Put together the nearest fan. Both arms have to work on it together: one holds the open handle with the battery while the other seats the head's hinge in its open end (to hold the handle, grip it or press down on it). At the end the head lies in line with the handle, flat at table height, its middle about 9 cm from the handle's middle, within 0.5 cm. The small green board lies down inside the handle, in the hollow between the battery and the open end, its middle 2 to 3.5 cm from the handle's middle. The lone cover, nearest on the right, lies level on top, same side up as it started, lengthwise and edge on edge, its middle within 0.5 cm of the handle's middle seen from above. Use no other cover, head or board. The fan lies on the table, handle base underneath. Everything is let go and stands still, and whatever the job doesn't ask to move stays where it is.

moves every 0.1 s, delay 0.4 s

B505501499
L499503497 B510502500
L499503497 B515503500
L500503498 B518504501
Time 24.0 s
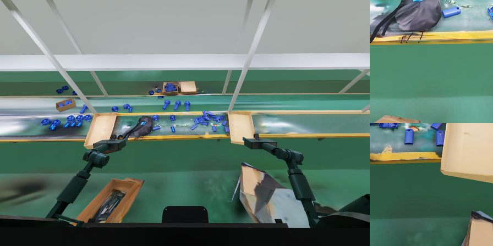C550 R614692369501568573600500499080e616640244 L382692370501568573600499500080e379640244 E500550

L500502498 B519504501
L499502498 B519504501
B518504501
B518504500
B518504500
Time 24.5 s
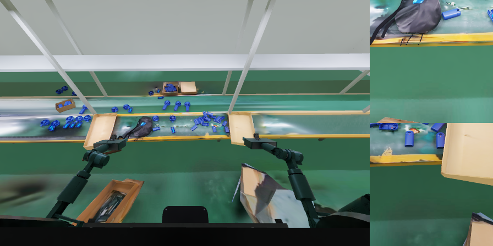C550 R614691369501568573600500499080e616640244 L382692370501568574600499500080e380640244 E500550

B519504501
B519504501
B519504501
B519504500
B518504500
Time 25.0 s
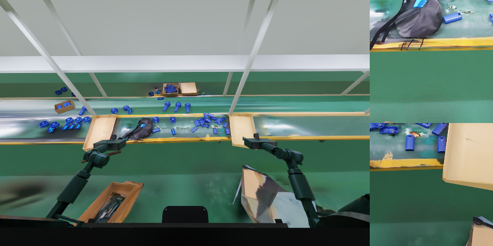C550 R614691369501568573600500499080e616640244 L382692370501568574600499500080e380640244 E500550

B518505501
B518505501
B519505501
B519504501
B519504501
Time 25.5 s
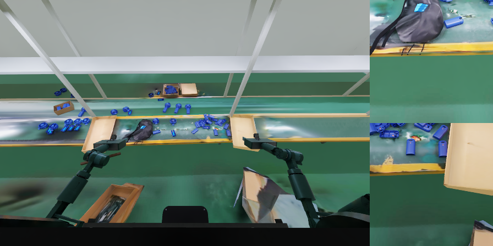C550 R614691369501568573600500499080e616640244 L382692370501568574600499500080e380640244 E500550

B519504501
B519504501
B519504501
B519504500
B518504501
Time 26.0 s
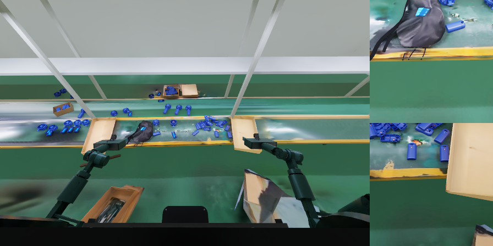C550 R614691369501568573600500499080e616640244 L382692370501568574600499500080e380640244 E500550

B518504501
B518504501
B519505501
B519505501
B519505501
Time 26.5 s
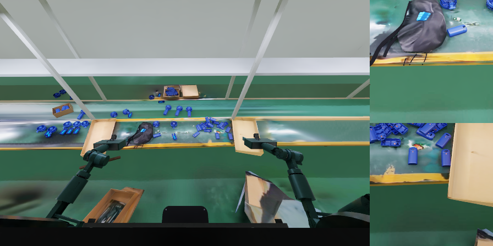C550 R614691369501568573600500499080e616640244 L382692370501568574600499500080e380640244 E500550

B519504501
B519504501
B519504501
B519504501
B518504501
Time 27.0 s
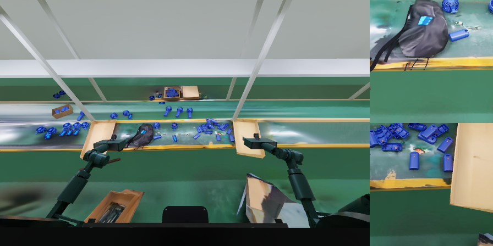C550 R614691369501568573600500499080e616640244 L382692370501568574600499500080e380640244 E500550

B518504500
B518504501
B519504501
B519504501
B519505501
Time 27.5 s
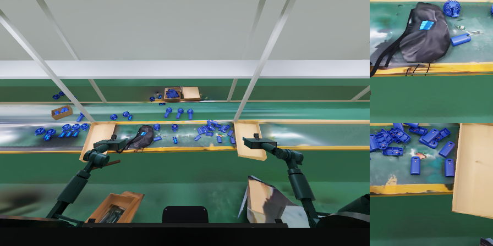C550 R614691369501568573600500499080e616640244 L382692370501568574600499500080e380640244 E500550

B519505501
B519505501
B519504501
B519504501
B518504501
